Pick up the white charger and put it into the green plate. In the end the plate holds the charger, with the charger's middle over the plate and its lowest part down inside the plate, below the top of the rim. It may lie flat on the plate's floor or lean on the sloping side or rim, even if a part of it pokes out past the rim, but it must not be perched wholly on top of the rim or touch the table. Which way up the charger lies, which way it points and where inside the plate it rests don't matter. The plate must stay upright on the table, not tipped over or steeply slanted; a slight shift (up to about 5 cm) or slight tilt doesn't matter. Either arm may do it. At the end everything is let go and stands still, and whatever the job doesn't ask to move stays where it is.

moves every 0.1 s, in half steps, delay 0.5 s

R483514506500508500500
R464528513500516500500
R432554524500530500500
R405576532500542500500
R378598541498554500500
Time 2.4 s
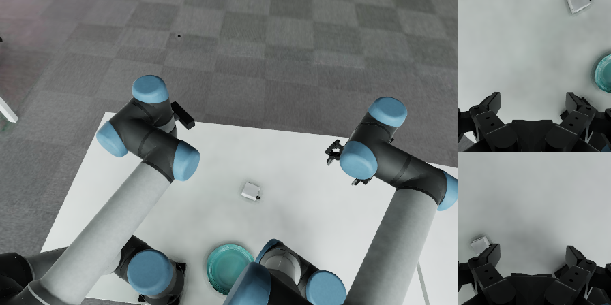C558 R591691350501600501566500425085 L458690362501600501566500425085

R359612546499564502500
R347622549499570502500
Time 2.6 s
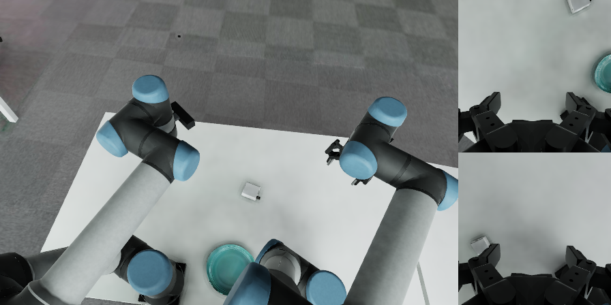C558 R591691350501600501565500424085 L458690362501600501566500425085

R339626549499572502500
R335630550498574500500
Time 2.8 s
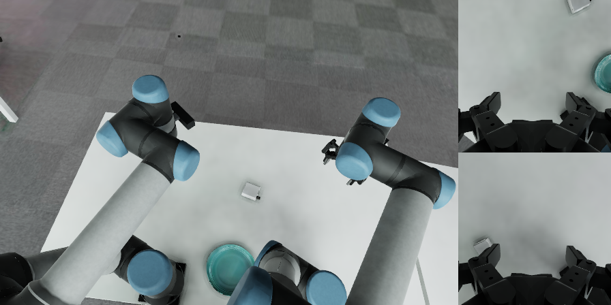C558 R588693352501600501561500421085 L458690362501600501566500425085

R335630550498574500500
R337636550498574500500
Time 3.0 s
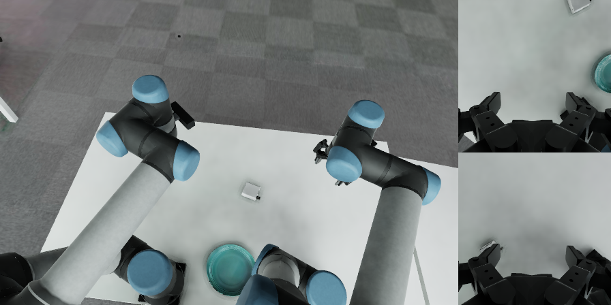C558 R581698354501600501553500415085 L458690362501600501566500425085

R339638547498574500500
R348648545500574500500
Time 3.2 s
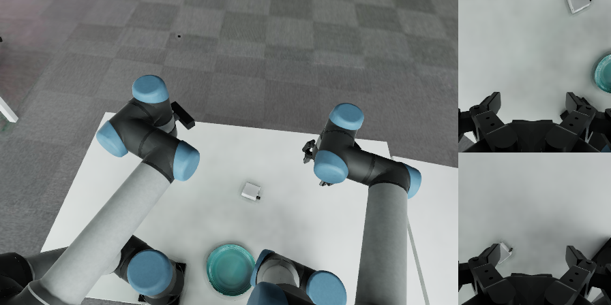C558 R572705358501600501540500408085 L458690362501600501566500425085

R356658541500574500500
R380656532500568500500
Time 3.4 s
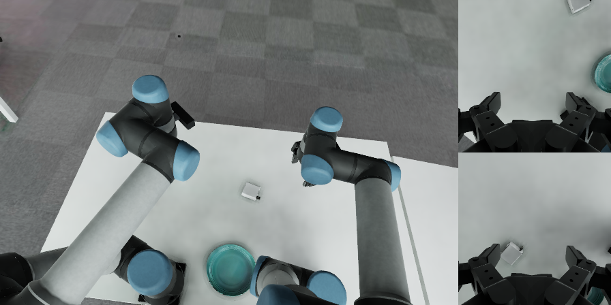C558 R563713361500600501525501403085 L458690362501600501566500425085

R403650525498560500500
R433626513498546500500
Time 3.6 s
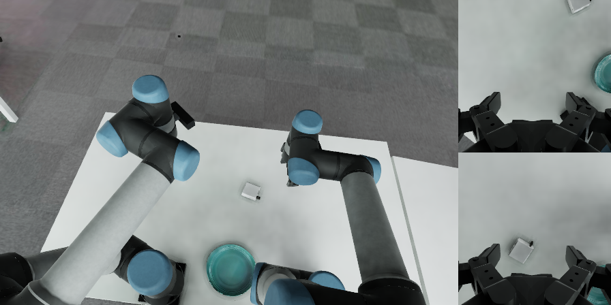C558 R553720365500600500510500400085 L458690362501600501566500425085

R456604507498534500500
R475576500498522500500
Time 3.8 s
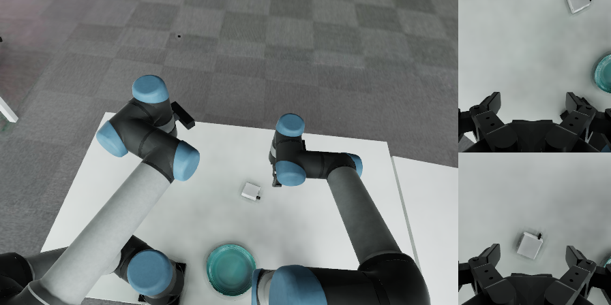C558 R544729368500600500494501400085 L458690362501600501566500425085

R487556497498514500500
R493536496498508500500
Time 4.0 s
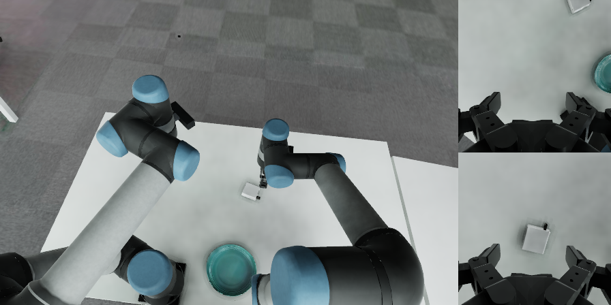C558 R536738370500600501480501402085 L458690362501600501566500425085

R497524495
R499514494
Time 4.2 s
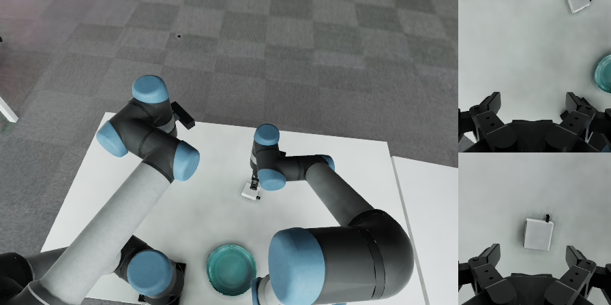C558 R531746372500600501469501405085 L458690362501600501566500425085

R499510494
R499506494
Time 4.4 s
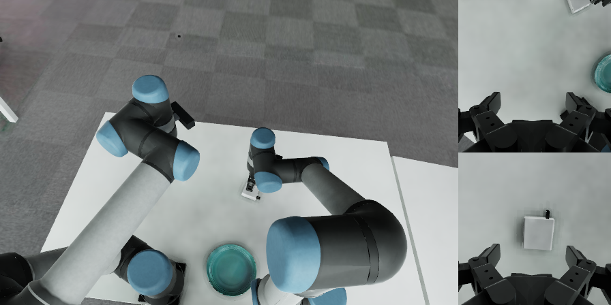C558 R529751372500600501464501407085 L458690362501600501566500425085

R499506494
R499506494
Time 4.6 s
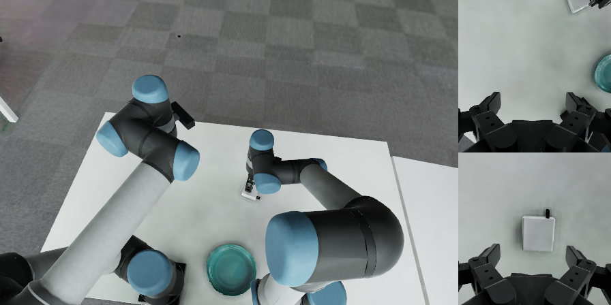C558 R529753372500600500462501407085 L458690362501600501566500425085

R499504494
R499502496
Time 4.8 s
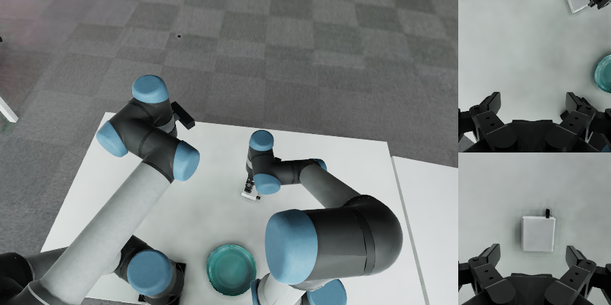C558 R529753372500600500462500408085 L458690362501600501566500425085

hold
hold
hold
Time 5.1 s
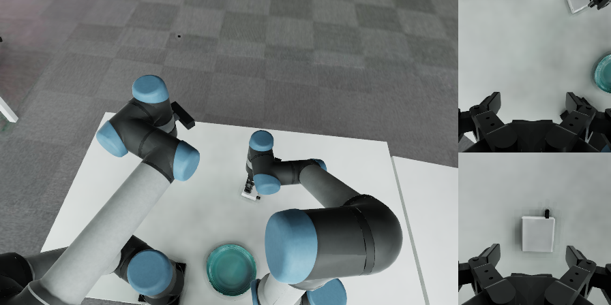C558 R529754372500600500462500408085 L458690362501600501566500425085

hold
R501516498
